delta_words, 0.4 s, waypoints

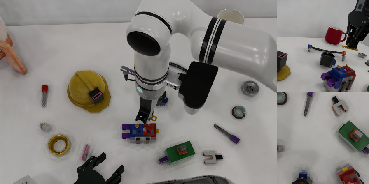R 23 654 255, 0 100 0, -42 0 -91, 11. L -67 717 151, 63 34 70, 78 -26 -57, 52. Camera 775, 0 90 43, 100 0 0

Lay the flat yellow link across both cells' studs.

R left 10 down 23 near 1 cw 1 close 11 L right 0 tipaway 0 open 1
